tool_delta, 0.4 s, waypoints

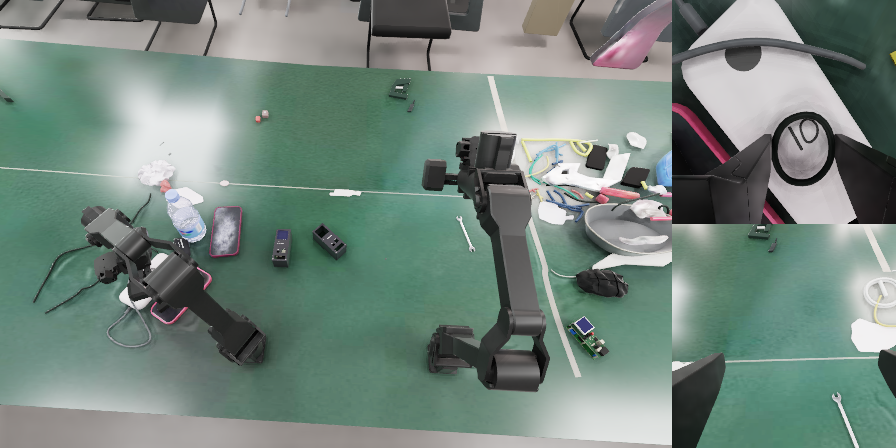R 281 635 499, 5 63 78, 100 0 -6, 86. L -478 878 345, -13 99 -5, -40 0 92, 33. Camera 921, 1 87 49, 100 -1 0

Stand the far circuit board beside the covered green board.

R500500500500500500500 L500500500500500500529
